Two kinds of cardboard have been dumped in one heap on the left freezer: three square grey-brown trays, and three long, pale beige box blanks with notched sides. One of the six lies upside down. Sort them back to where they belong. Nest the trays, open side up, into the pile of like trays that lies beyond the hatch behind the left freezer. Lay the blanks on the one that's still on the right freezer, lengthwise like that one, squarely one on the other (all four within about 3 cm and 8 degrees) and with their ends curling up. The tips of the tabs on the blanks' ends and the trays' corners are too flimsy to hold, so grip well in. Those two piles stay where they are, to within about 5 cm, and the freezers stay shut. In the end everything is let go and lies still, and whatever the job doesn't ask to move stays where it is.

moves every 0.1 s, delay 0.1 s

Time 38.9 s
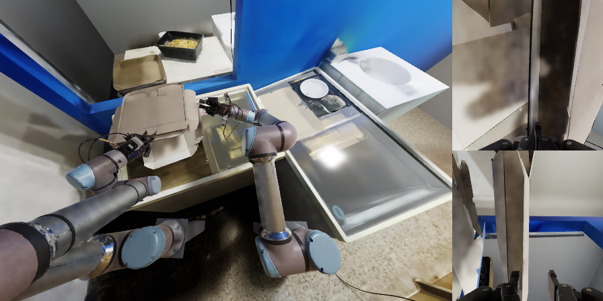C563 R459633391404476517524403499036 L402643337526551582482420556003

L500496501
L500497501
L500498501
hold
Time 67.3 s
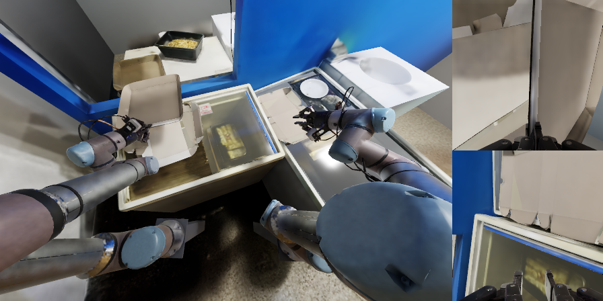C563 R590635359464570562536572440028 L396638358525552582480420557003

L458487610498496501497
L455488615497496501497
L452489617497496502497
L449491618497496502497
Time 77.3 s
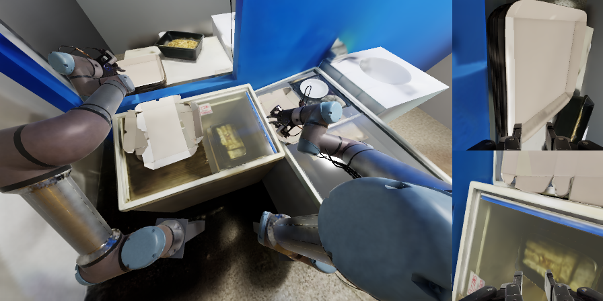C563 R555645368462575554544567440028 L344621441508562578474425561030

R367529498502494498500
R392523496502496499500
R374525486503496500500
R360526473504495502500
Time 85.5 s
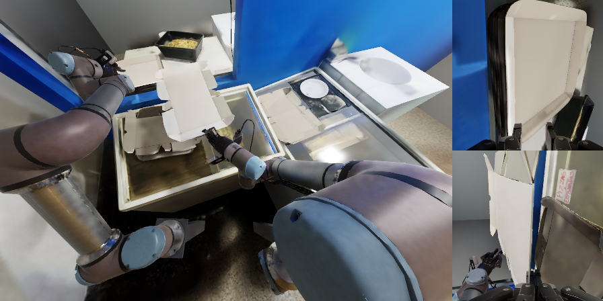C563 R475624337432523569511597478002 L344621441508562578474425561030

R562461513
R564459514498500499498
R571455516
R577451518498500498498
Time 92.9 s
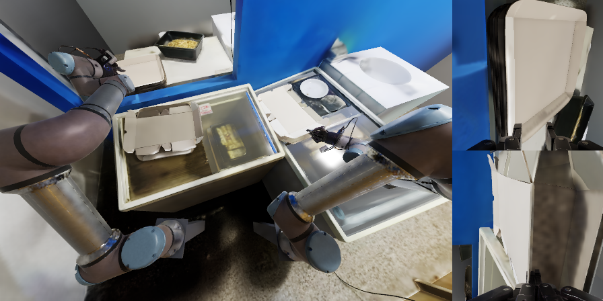C563 R633680373438539568525592469002 L344621441508562578474425561030

R499510500
R499509500
R499508500
R499508500
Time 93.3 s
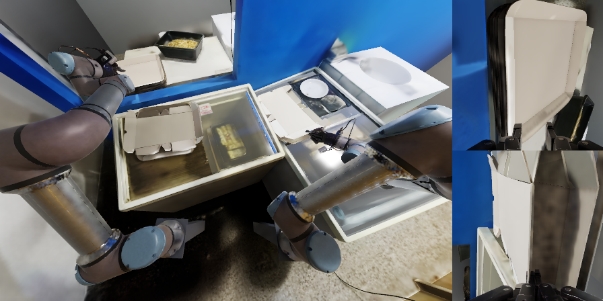C563 R633682373438539568524592469002 L344621441508562578474425561030

R499507500
R499506500
R499506500
R499505500
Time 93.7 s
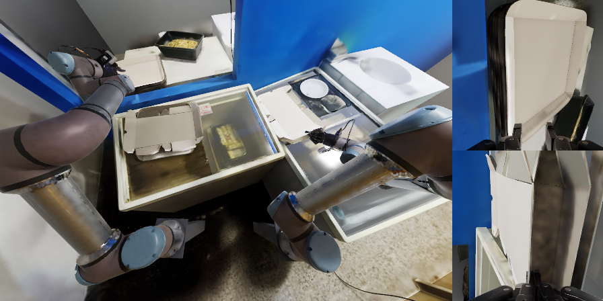C563 R633684373438539568524592469002 L344621441508562578474425561030

R499505500
R499505500
R499505500
R499505500
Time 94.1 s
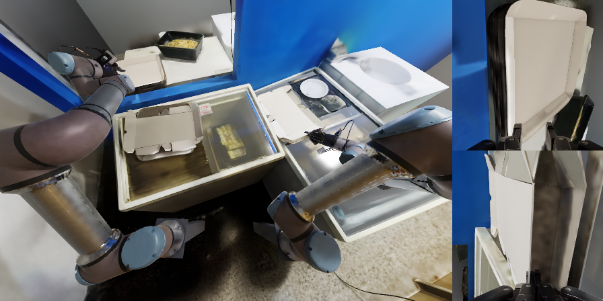C563 R633685373438539568524592469002 L344621441508562578474425561030

R499504500
R499504500
R499504500
R499504500
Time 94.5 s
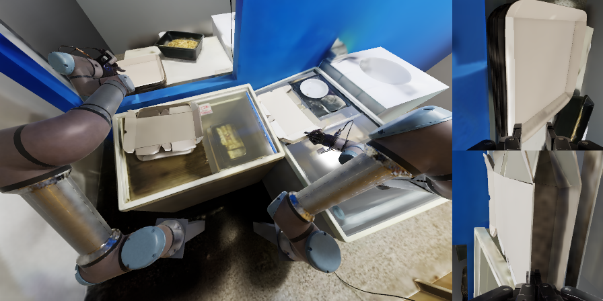C563 R633686373438539568524592469002 L344621441508562578474425561030

R499504500
R500503501
R500502500
R500501500
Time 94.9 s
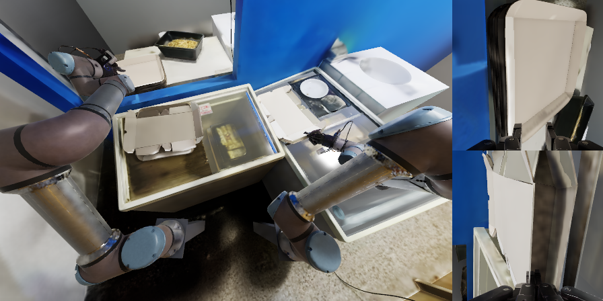C563 R633687373438539568524592469002 L344621441508562578474425561030

R500501501
hold
R500500501500499501514
R500500501500499501514
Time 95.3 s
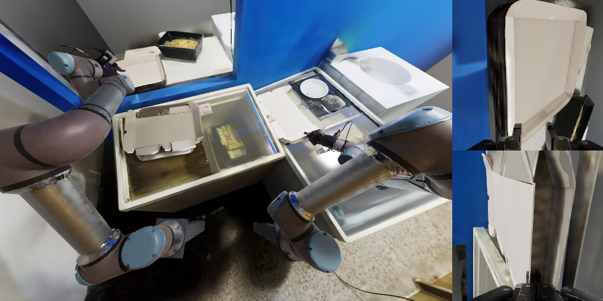C563 R633687373438539568524592469002 L344621441508562578474425561030

R500499501500499501514
R500499500500500500514
R504497496500500500507
R508495491
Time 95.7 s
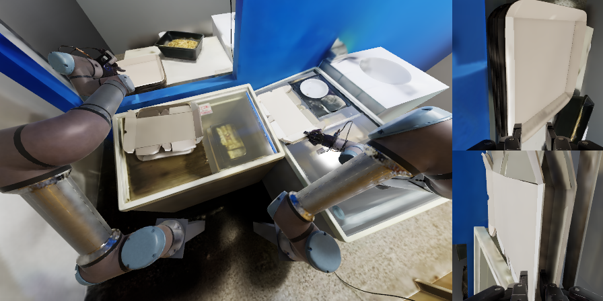C563 R633687373437539567524592469016 L344621441508562578474425561030

R512493488
R511492488
R516482483
R521471478
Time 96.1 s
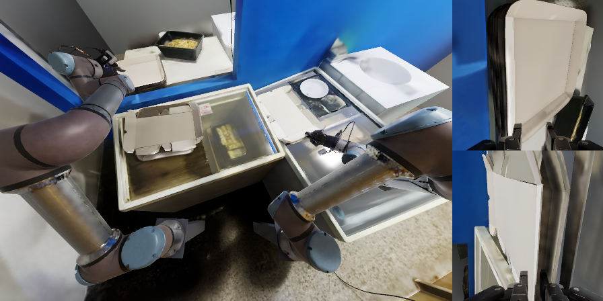C563 R635686370437539567524592469016 L344621441508562578474425561030

R512454481500499498500
R502441485499497497500
R481439493498494495510
R465442498497491493510
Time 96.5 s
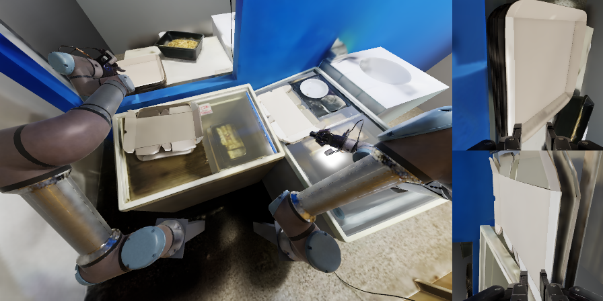C563 R638677367437539567525592469016 L344621441508562578474425561030

R459453502497490493514
R459462503497491493514
R470474502498493495508
R480484501498496496500
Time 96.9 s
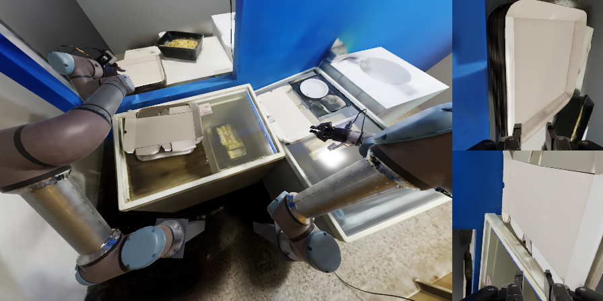C563 R629665367434544561532590469027 L344621441508562578474425561030

R489491500499498498500
R495495500
R498497500
hold
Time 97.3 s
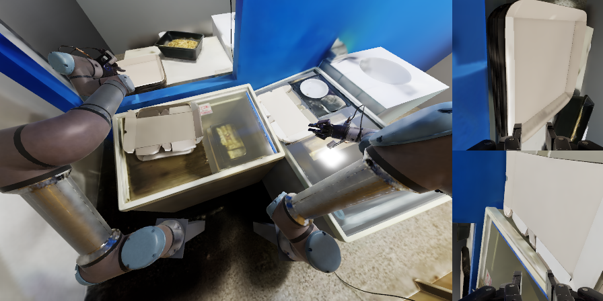C563 R626662367433546558534589469030 L344621441508562578474425561030

hold
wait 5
R495501504500498500500
R481501515500495499500
R459501531501489499500
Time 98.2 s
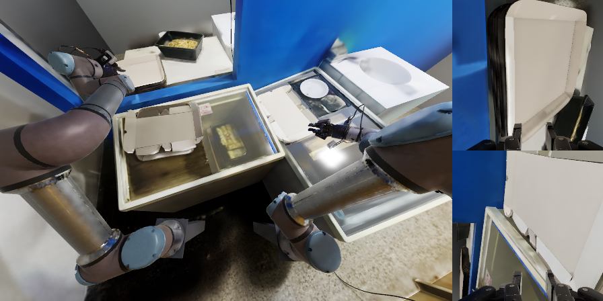C563 R625662367433547558535589469030 L344621441508562578474425561030

R430501549501482498500
R396502565502475498500
R410501554501478498500
R382502560501473498500
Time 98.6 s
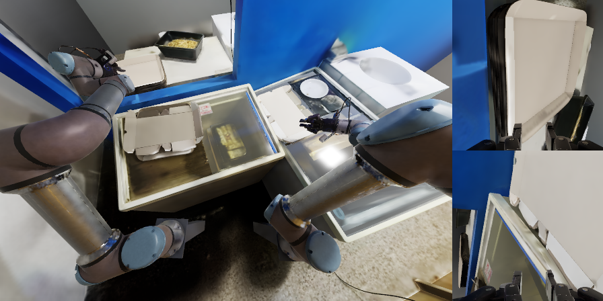C563 R611662378427547550540588475030 L344621441508562578474425561030

R410502543501480499500
R377504548502475498500
R403503535501481499500
R365505538502474498500
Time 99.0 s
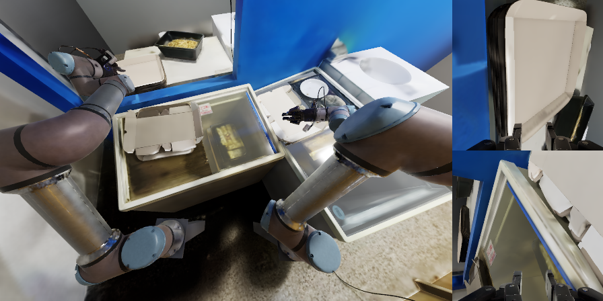C563 R586662390419548535545588484030 L344621441508562578474425561030

R393504527501480499500
R353506526502474498500
R385505517502480499500
R348506512502474499500
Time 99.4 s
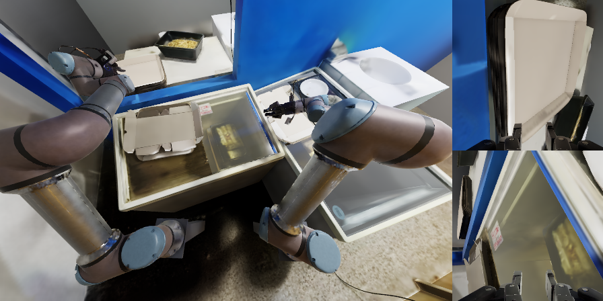C563 R553663399414549518549587496030 L344621441508562578474425561030

R382505506502480499500
R349507497502475499500
R383506495502481499500
R356508484502477499500
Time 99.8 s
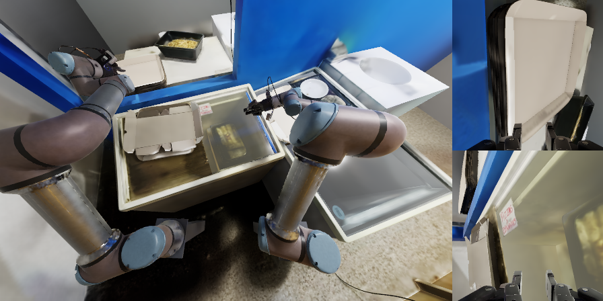C563 R525664401413549504549587505030 L344621441508562578474425561030

R391506485502482500500
R371507475502479500500
R366508466502478500500
R393506471501483500500
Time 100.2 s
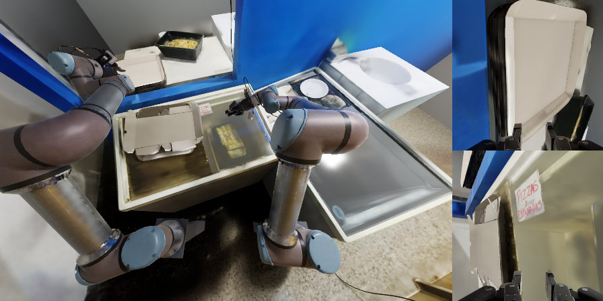C563 R495665398414550491548586515030 L344621441508562578474425561030

R400506468501484500500
R424505473501488500500
R447504481501492500500
R467503488500495500500
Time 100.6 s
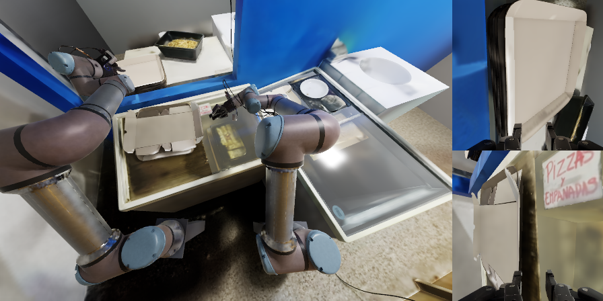C563 R470667391416550479545586523030 L344621441508562578474425561030

R482503494
R491502497
R495502499
R497501499
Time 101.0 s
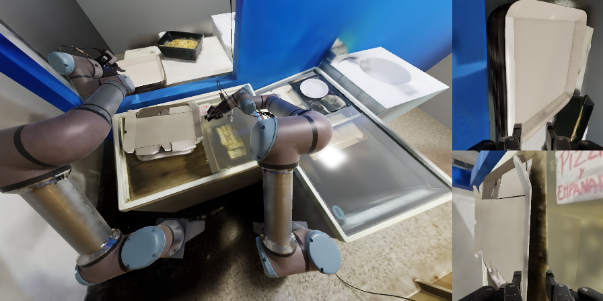C563 R464667389416550477545586525030 L344621441508562578474425561030

hold
hold
hold
hold
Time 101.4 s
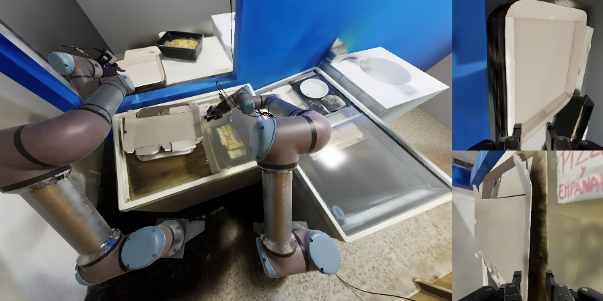C563 R463667389417550477545586524030 L344621441508562578474425561030

hold
R495502500500500502500
R490504499500501504500
R485506498500501505500
R484506497500501506500
R484507496499501506500
R484507496499501505500
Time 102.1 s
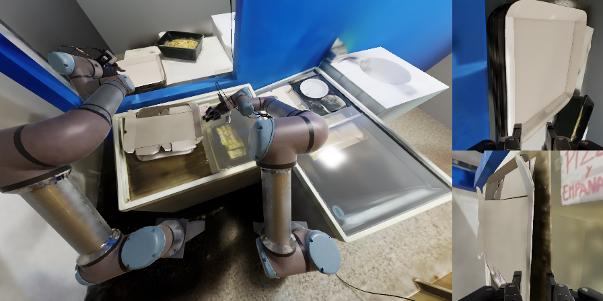C563 R461668388415547477541588524030 L344621441508562578474425561030

R485507497498500505500
R485506497498500504500
R486506497498500504500
R487504498499500503500
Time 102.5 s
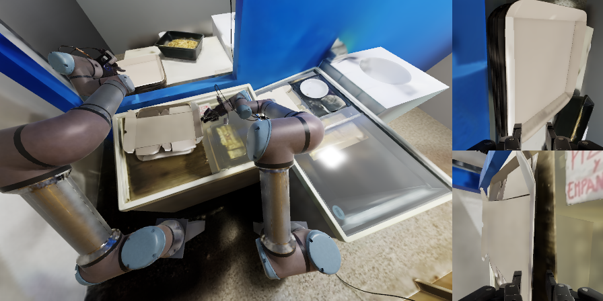C563 R457670388413543477538590523030 L344621441508562578474425561030

R488504499499500503500
R490503499
R491503499500499503500
R492502499
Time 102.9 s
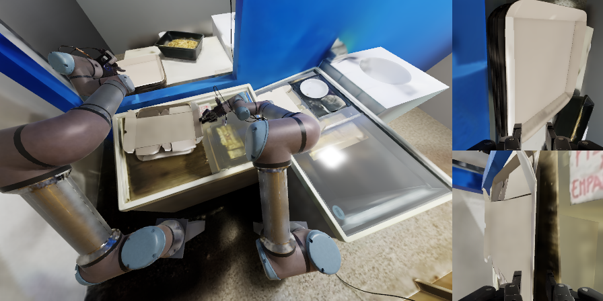C563 R454671387412540476536591522030 L344621441508562578474425561030

R492502499
R493502499500500502500
R493502499
R494502499499500502500
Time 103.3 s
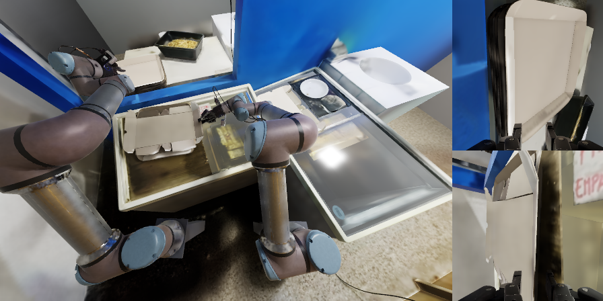C563 R452671387411538476534592522030 L344621441508562578474425561030

R495502499
R495502499
R496501500
R496501500
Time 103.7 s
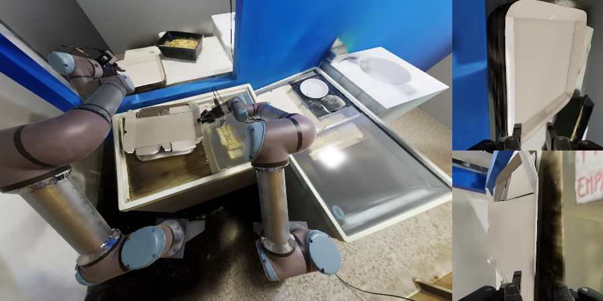C563 R451672387410537476532592521030 L344621441508562578474425561030

R496501500500500501500
R496501499
R496501499
R496501499500500502500
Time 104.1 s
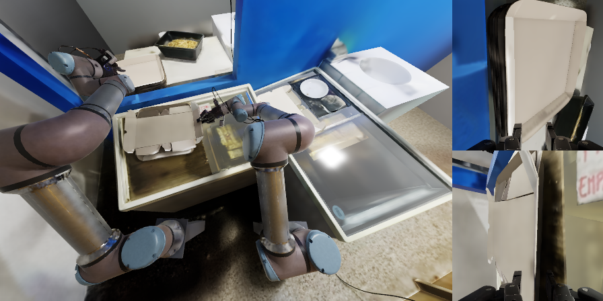C563 R450672387410537476532592521030 L344621441508562578474425561030

R497502499
R497502499500500501470
R497502499500500501470
R497502499500500500470
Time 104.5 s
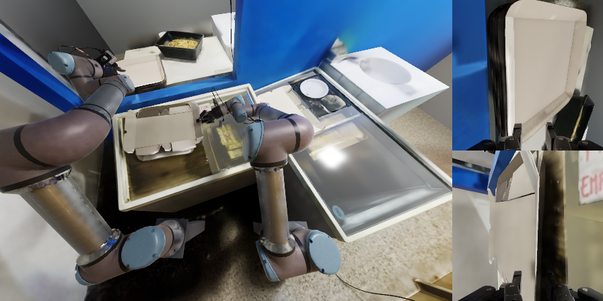C563 R449672387410536476531593521030 L344621441508562578474425561030

R498501500
R499501500500500500480
hold
hold
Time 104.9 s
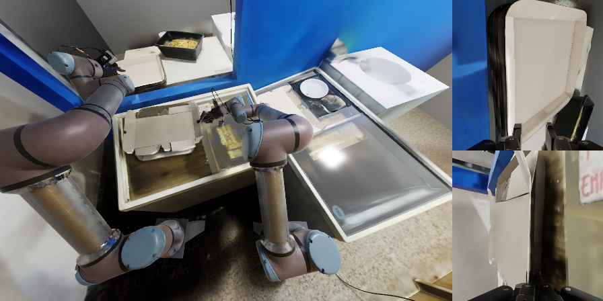C563 R448673387410535476531593521002 L344621441508562578474425561030

hold
R501489498500499501500
R502477497
R512459492499502502498
R522440488499505502498
R539436481498511502498
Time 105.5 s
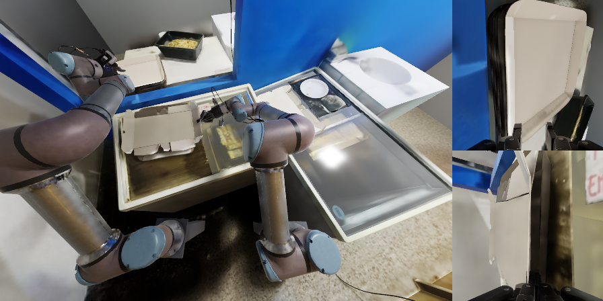C563 R449667386409534476530593520001 L344621441508562578474425561030

R552436474498515501498
R563439469498519501498
R551455475499515500498
R555457473499517500498
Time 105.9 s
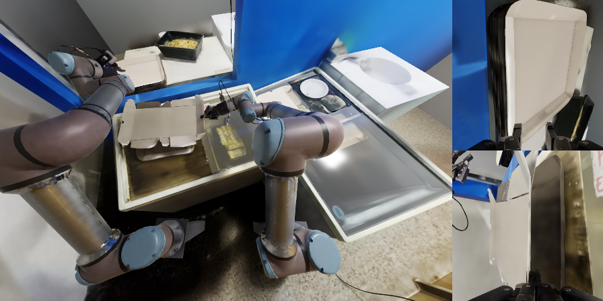C563 R462652380407533487531594515001 L344621441508562578474425561030

R557457471499518500498
R564454469499520500498
R569451466499522500498
R555462473499517499498
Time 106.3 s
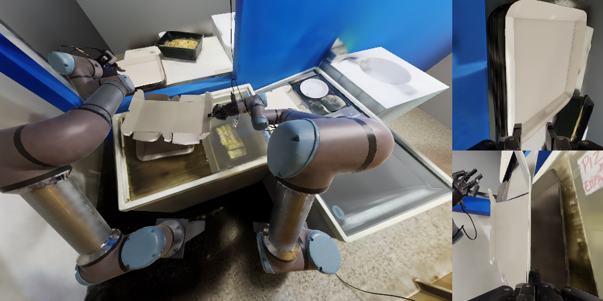C563 R475642373406533500533594509001 L344621441508562578474425561030

R556461472499517499498
R558460471499518499498
R564456468499520499498
R570452466499522499498
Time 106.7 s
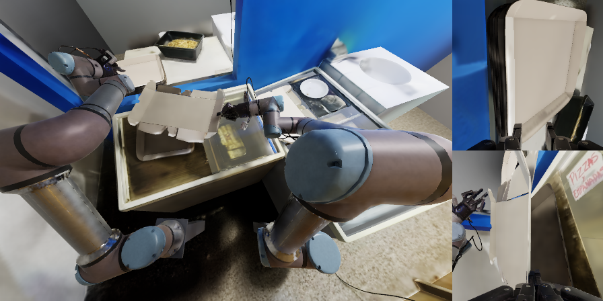C563 R489632366407534514535594504001 L344621441508562578474425561030

R555463473499517500498
R556462472499518500498
R558461471499518500498
R564456469499520499498
